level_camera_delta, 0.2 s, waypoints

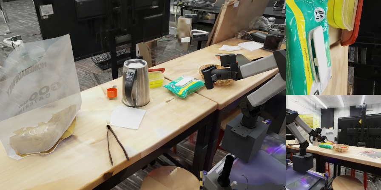R 335 562 1142, -66 41 63, -27 -91 31, 42. Camera 679, 0 52 85, 100 0 0

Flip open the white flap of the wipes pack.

R497501499504497499501
